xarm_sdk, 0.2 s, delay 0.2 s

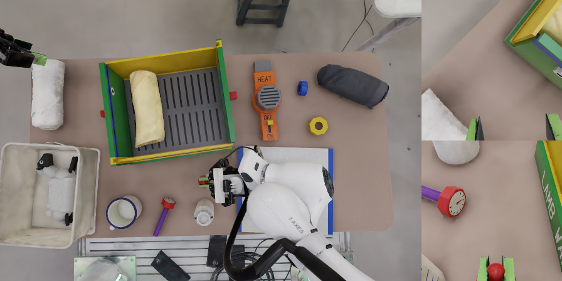R 370 21 99, -6 79 -61, 100 7 0, 13. L 681 389 300, 11 -33 -94, -61 -77 20, 53. Camera 451 -5 845, 6 1 -100, -2 -100 -1
right.set_servo_cartesian([370.3, 21.4, 99.3, -179.7, -52.1, 93.8])
right.set_gripper_position(131)
left.set_servo_cartesian([680.9, 388.8, 300.4, 168.2, -16.4, -35.3])
left.set_gripper_position(515)

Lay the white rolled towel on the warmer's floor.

right.set_servo_cartesian([371.7, 22.0, 99.1, -179.7, -52.1, 93.8])
right.set_gripper_position(4)
left.set_servo_cartesian([672.9, 430.2, 270.5, 168.3, -11.5, -25.6])
left.set_gripper_position(646)
